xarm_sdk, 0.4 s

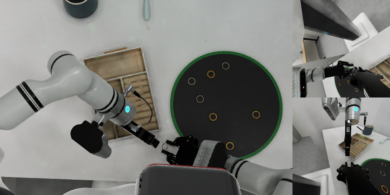R 162 3 51, 23 67 -70, 94 -34 0, 18. L 172 46 74, -24 -57 -78, 38 69 -62, 10. Camera 76 50 1067, 20 2 -98, 10 -99 0
right.set_servo_cartesian([162.1, 2.8, 50.5, -179.6, -45.2, 70.1])
right.set_gripper_position(249)
left.set_servo_cartesian([172.0, 45.9, 74.1, -141.7, 3.4, 153.4])
left.set_gripper_position(143)

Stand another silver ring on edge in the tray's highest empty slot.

right.set_servo_cartesian([156.7, 10.1, 52.5, -180.1, -45.9, 70.5])
right.set_gripper_position(188)
left.set_servo_cartesian([165.6, 36.2, 65.3, -136.4, 0.4, 159.5])
left.set_gripper_position(141)
